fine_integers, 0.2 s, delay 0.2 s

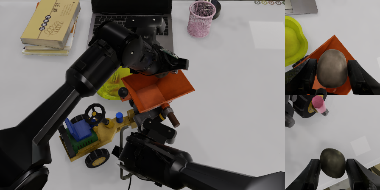R 246 -56 57, 23 -10 -97, -46 -89 -2, 38. L 437 -86 203, 43 -40 -81, -33 -90 27, 44. Camera 6 -37 726, 56 -1 -83, -1 -100 0
24643,-5574,5733,29841,-7382,3810,3794,43724,-8589,20287,26661,-3585,7141,4397

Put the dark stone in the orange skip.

24644,-5576,5733,29862,-7363,3821,0,42439,-9049,19651,26655,-3668,6748,0
